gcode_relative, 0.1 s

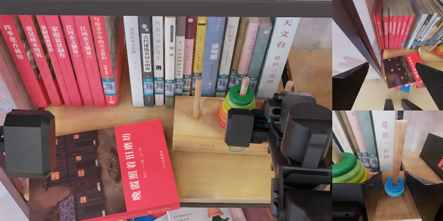R 527 -216 73, 93 -8 -36, -9 -100 -1, 41. L 359 176 269, 75 0 -66, -1 -100 -2, 86. Camera 105 -26 650, 58 1 -81, 1 -100 0

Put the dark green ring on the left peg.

T1 G91 G1 X-0.2 Y0.0 Z5.7 A0.0 B0.0 C0.0 S41.7
